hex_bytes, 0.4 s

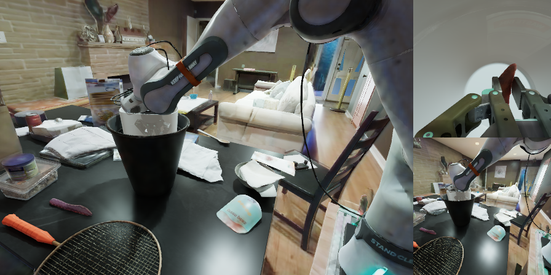R -182 346 711, -1 94 33, 99 5 -12, 20. Camera 522, 2 41 91, 100 -6 0

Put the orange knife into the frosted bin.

8087FD80380080080086A
